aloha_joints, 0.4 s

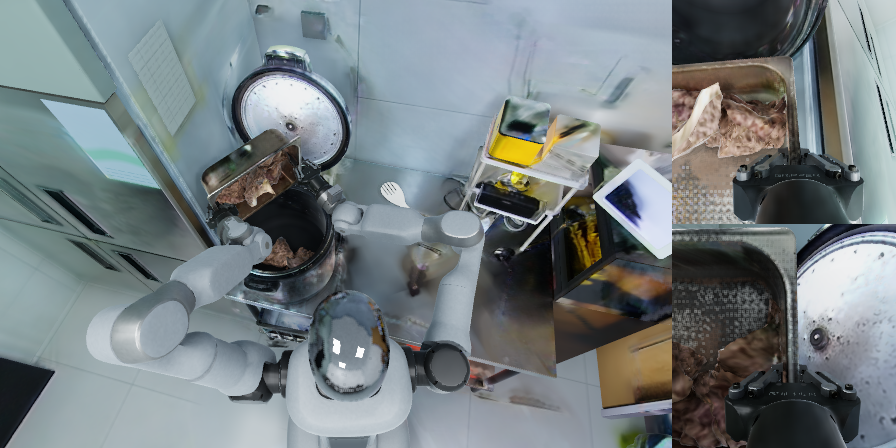R joints -151 -73 100 87 89 29 31, 688 157 461, 77 60 23, 62 -79 -1, 15. L joints 69 70 -35 -131 3 23 49, 491 388 462, 73 53 -42, -59 81 0, 12. Camera -149 11 1374, 52 0 -85, -3 -100 -2
[1.205, 1.224, -0.609, -2.285, 0.059, 0.395, 0.856, 0.12, -2.630, -1.268, 1.740, 1.526, 1.561, 0.501, 0.542, 0.15]

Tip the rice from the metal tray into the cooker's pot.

[1.200, 1.210, -0.514, -2.378, 0.264, 0.565, 0.771, 0.00, -2.691, -1.250, 1.724, 1.620, 1.302, 0.587, 0.836, 0.00]
